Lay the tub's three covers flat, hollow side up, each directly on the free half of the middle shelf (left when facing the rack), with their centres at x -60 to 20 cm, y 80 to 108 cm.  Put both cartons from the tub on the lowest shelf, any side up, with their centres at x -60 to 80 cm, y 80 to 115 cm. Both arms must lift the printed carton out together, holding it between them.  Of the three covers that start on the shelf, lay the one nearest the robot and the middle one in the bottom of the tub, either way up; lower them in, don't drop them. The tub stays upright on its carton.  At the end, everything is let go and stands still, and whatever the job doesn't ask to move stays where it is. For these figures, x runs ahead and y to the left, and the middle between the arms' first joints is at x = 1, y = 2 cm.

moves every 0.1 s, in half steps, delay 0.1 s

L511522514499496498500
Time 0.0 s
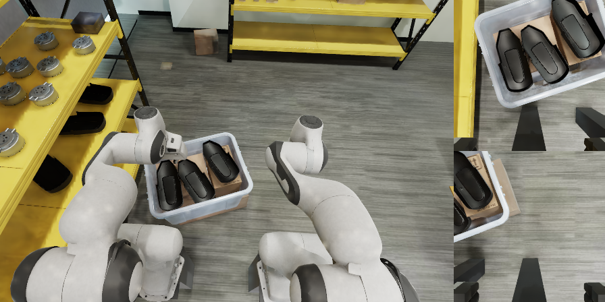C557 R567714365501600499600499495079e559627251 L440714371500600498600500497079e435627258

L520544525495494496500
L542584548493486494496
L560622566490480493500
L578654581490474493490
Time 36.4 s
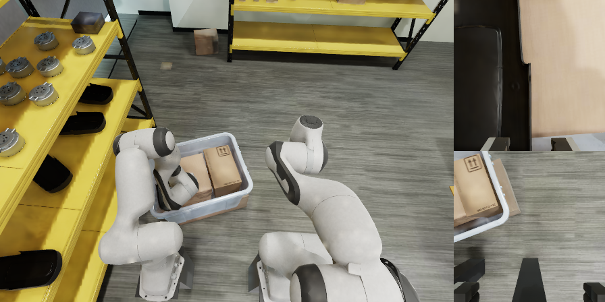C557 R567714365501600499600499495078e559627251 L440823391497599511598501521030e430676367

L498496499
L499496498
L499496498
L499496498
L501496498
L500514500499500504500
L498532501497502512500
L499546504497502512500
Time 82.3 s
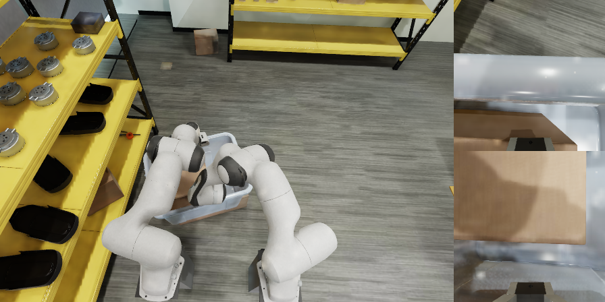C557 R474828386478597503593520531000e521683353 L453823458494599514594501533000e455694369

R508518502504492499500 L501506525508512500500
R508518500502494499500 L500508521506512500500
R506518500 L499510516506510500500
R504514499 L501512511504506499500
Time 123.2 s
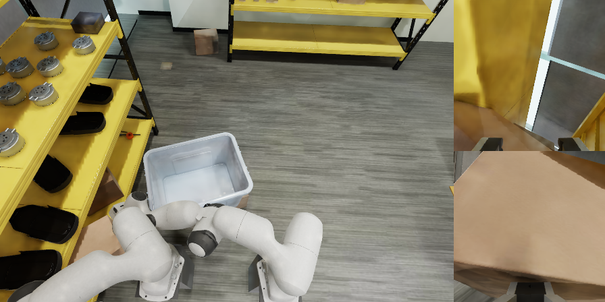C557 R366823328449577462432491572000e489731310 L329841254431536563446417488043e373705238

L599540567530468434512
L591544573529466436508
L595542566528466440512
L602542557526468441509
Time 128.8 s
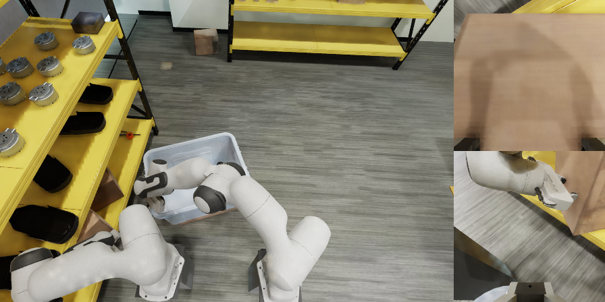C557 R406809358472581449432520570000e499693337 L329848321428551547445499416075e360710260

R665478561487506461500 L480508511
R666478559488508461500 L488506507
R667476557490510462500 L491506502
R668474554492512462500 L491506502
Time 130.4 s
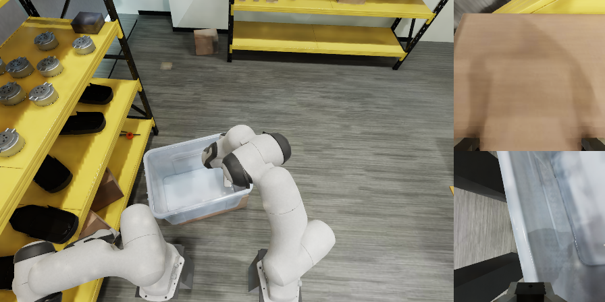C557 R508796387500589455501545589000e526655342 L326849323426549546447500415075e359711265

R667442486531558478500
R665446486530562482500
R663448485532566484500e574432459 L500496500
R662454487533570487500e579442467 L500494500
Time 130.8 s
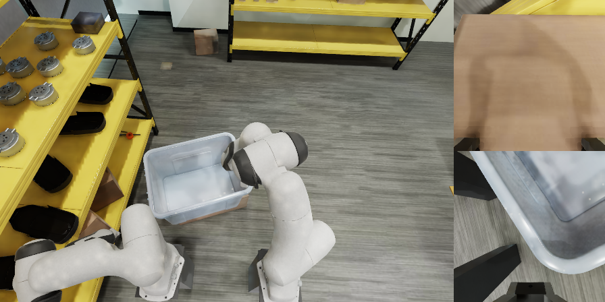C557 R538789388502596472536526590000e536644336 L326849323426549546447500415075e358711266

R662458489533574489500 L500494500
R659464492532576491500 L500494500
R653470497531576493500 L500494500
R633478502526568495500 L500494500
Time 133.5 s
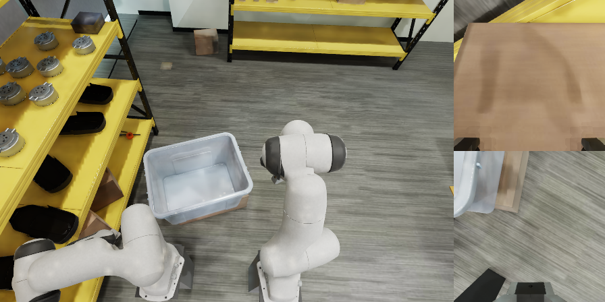C557 R583783389500600500589500546000e554638335 L330849321427551546447500415075e358709266

L613404433492526506500
L615372436490536507500e514362473
L605342456482550505500e515320506
L593322475477562506500
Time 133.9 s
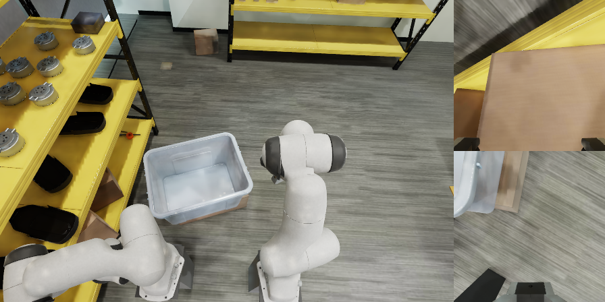C557 R583783389500600500589500546000e554638335 L346841311434554552437497422075e360698261

L576320506470570504495
L563330527462576501495
L548354550456578502492
L538374568453580503500
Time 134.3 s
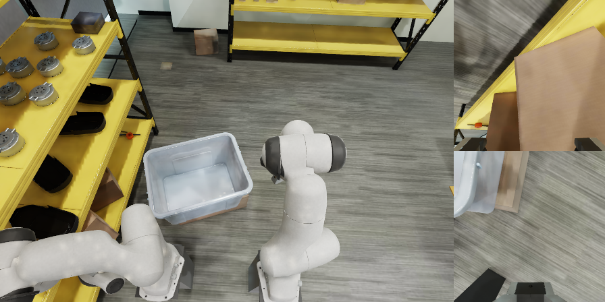C557 R583783389500600500589500546000e554638335 L357819309452564560417488446066e364672268

L530400582451578504500
L524420588450574506500e564394652
L518438593448570508492e560424649
L513450598447568509492
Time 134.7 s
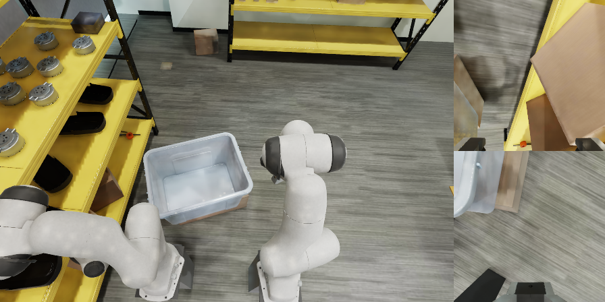C557 R583783389500600500589500546000e554638335 L362804319475579555403480485062e372651289

L507458602447568511500
L499464604446566513500
L489470601449564516494
L486476598453560517494
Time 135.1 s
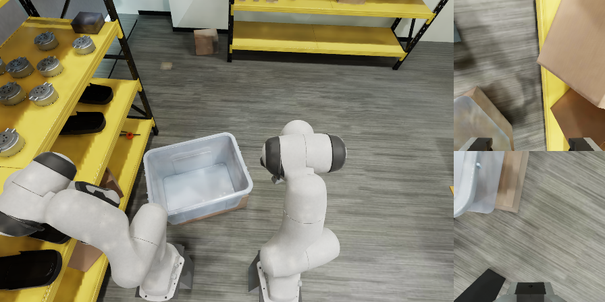C557 R583783389500600500589500546000e554638335 L366797333487592536405478523055e382644310

L481480586458556521492e574510637
L479482577460552522500e584514631
L480478573464552523495
L482474574466550523500
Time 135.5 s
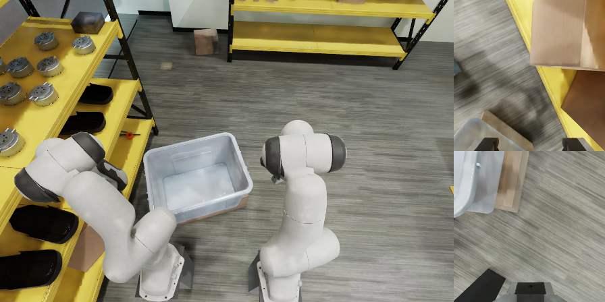C557 R583783389500600500589500546000e554638335 L365792346486597518417479551044e394643328

L482472574467552526500e603520597
L477470570469552528500e609522590
L478466569470554531495
L480466569471554533495
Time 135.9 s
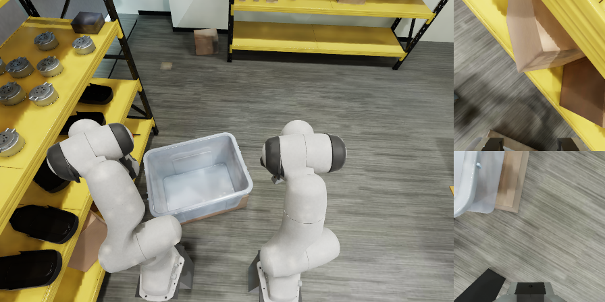C557 R583783389500600500589500546000e554638335 L365785357477597508435479573038e410643340

L478464569473556536500
L474462567472556538505
L472458567471560542500
L472456567472562544500
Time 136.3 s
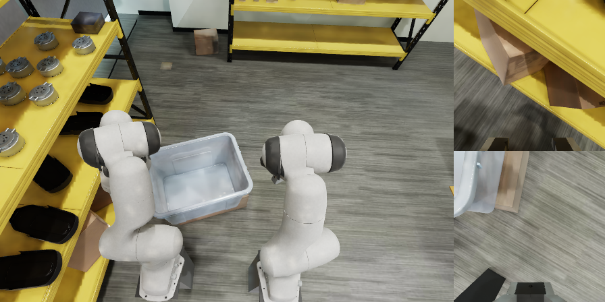C557 R583783389500600500589500546000e554638335 L365776366463593506457478588031e429643346

L471450571472566546500
L472446573473568548500
L474444576473572550500
L473442578474574553500
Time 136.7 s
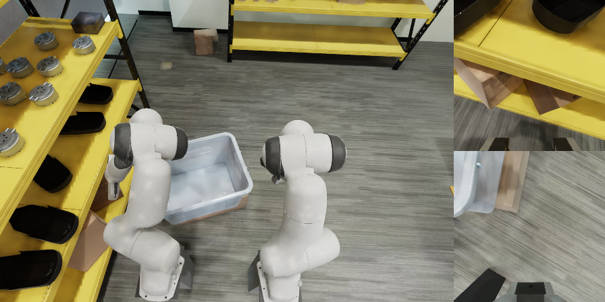C557 R583783389500600500589500546000e554638335 L365766375447584509488481597031e449647349

L475448572475568549500
L476454566476564547500
L477466556476554539500e627612508
L478472548479546536500
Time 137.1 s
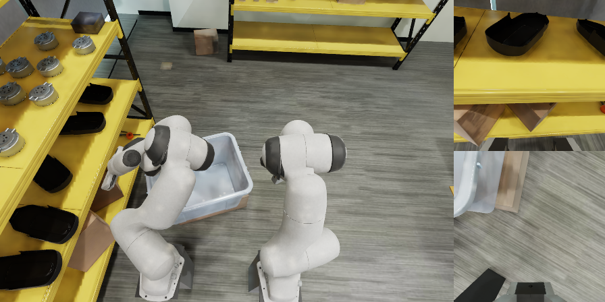C557 R583783389500600500589500546000e554638335 L364756386435573522522491597031e470656348

L478484533484532525500
L481494522489520517500e547564510
L485500516490514512500
L487502515491512508500
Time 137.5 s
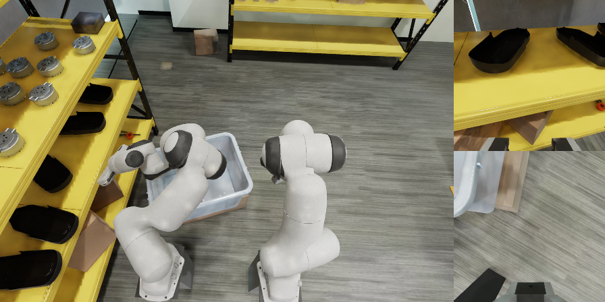C557 R583783389500600500589500546000e554638335 L363754388431568525531497595031e479663348

L489502517494510507500
L489502517494510507500
L489502516494510507500
L492500514496508505500
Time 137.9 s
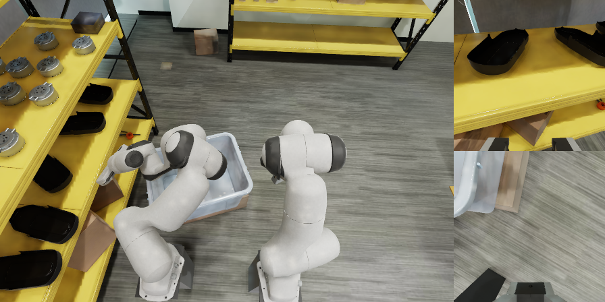C557 R583783389500600500589500546000e554638335 L362754388431568525534499594031e479664348

L495500511496504505500
L498500508
L501500504
hold
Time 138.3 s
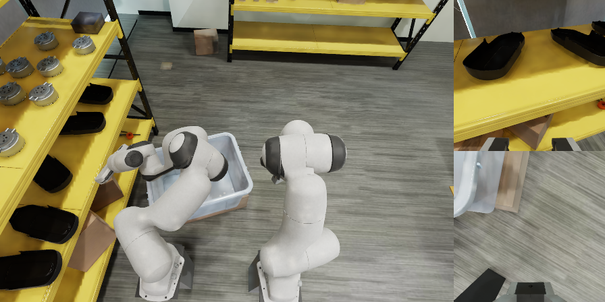C557 R583783389500600500589500546000e554638335 L361754390430567526537502593031e481668349

L503500497
L503500497
L503500497
L503500497
L503500497
L503500497
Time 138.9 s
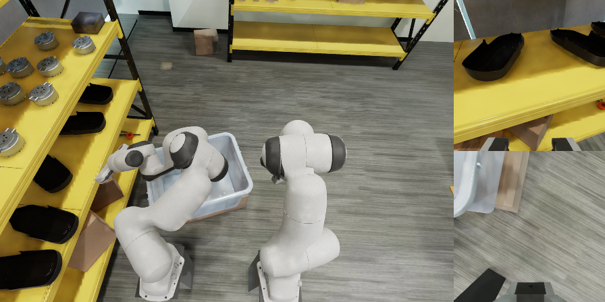C557 R583783389500600500589500546000e554638335 L361754390430566526536502593031e481668349

L503500497
L505500497
L477504500494504498500
L451508502488508499500
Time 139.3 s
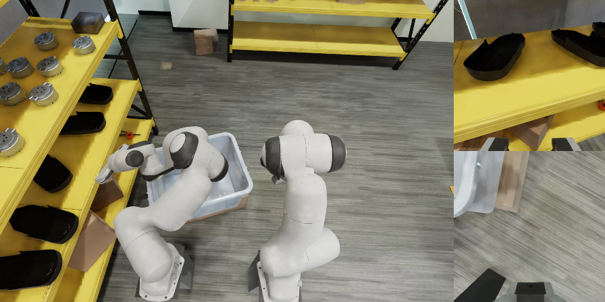C557 R583783389500600500589500546000e554638335 L361754390430566526536502593031e480668350

L403516505477512500500
L364524510471516500500
L328532516465520500500
L309536519460522503500
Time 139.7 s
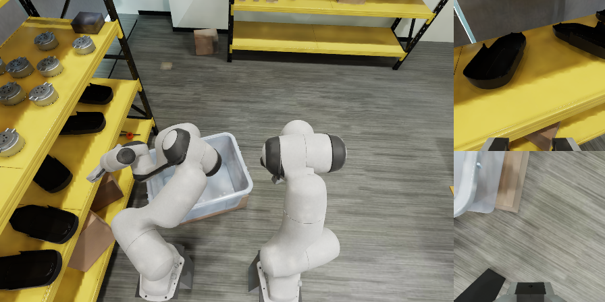C557 R583783389500600500589500546000e554638335 L350755389431569521541513590031e472669355

L303542523457524504500e351578581
L306548528457524504500e356594570
L317558534458522502500
L329566537460516501500
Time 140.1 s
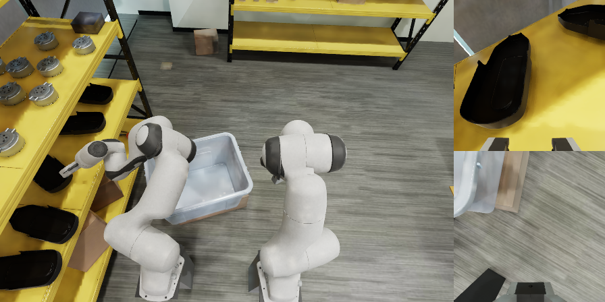C557 R583783389500600500589500546000e554638335 L319758392434574513551532580031e448675366

L358568537466510501500
L380566538471506498500
L413558533478504498500
L437548529482502497500
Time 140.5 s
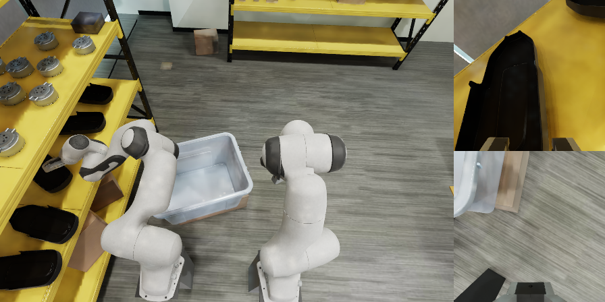C557 R583783389500600500589500546000e554638335 L302764397436576506555540573031e434684370

L459534517488502499500
L476522510492502500500e486542504
L485516502
L488512497
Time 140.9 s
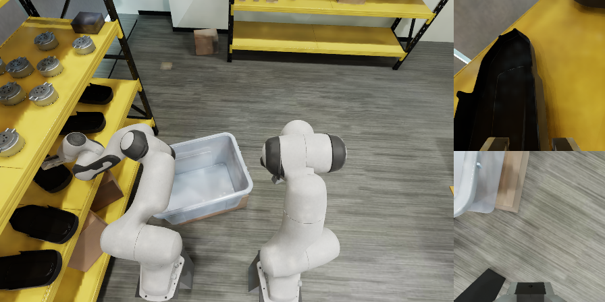C557 R583783389500600500589500546000e554638335 L297768400436577503556543571031e430691371

L489512495
L489512495
L489512495
L491510495
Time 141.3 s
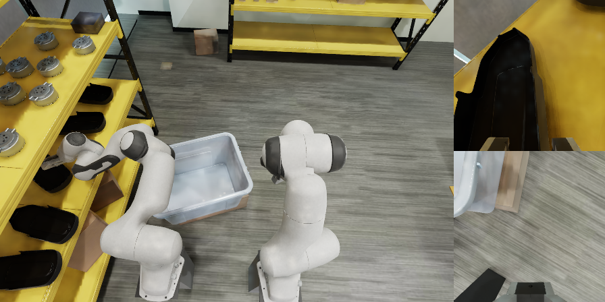C557 R583783389500600500589500546000e554638335 L296769400436577503556543571031e430692371

L494506498
hold
hold
L501496502
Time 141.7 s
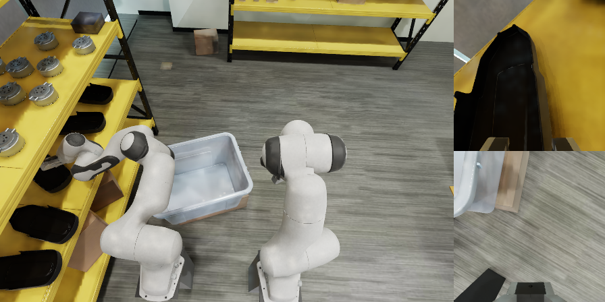C557 R583783389500600500589500546000e554638335 L295770399436577502556545569031e429694371

L502496501
L502496499
L504498499
L504500499
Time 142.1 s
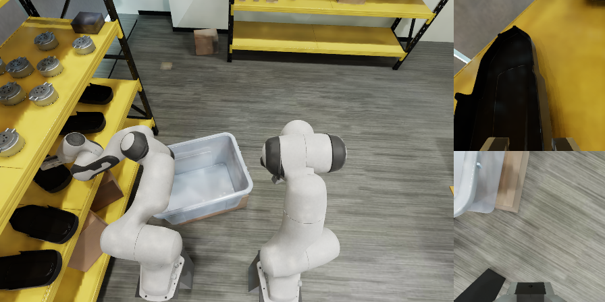C557 R583783389500600500589500546000e554638335 L295770400436577502556545570031e429695371

L504500499
L504500499
L504500499
L494516505494494492500
L483532508487488486500
L479542508486490485500
L474550509488492492500
L474558505490496497500
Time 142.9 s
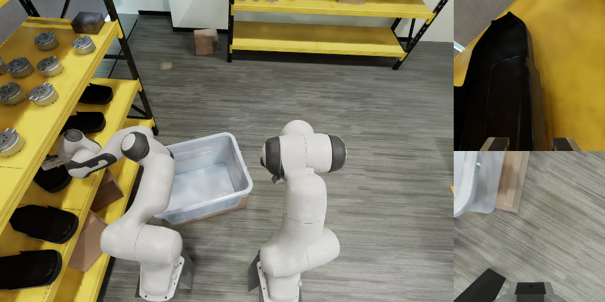C557 R583783389500600500589500546000e554638335 L295773401443582496556543571031e428697371

L476562503490498497500e456534495
L479546502492498500500e462522495
L482530505
L483510508
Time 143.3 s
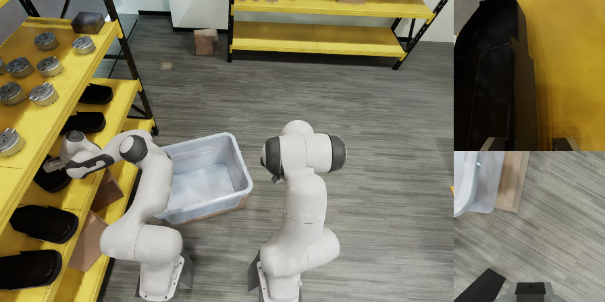C557 R583783389500600500589500546000e554638335 L294781400445583491555545571031e425701371

L486502506
L488500507
L490502505
L491502503
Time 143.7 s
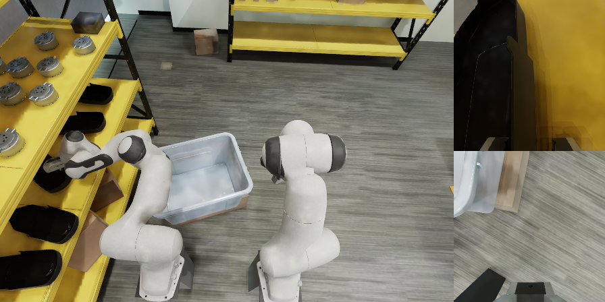C557 R583783389500600500589500546000e554638335 L293781401445583491555545570031e424702371

L493502502
L496502501
hold
hold
